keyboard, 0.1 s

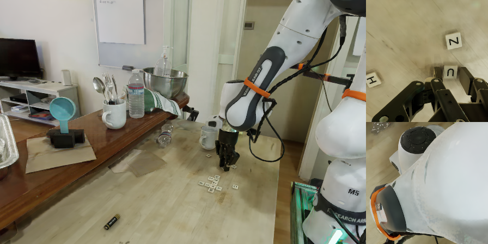R 190 504 777, 0 100 0, 39 0 -92, 32. Camera 518, 2 38 92, 100 -5 0

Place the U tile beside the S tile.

> x32
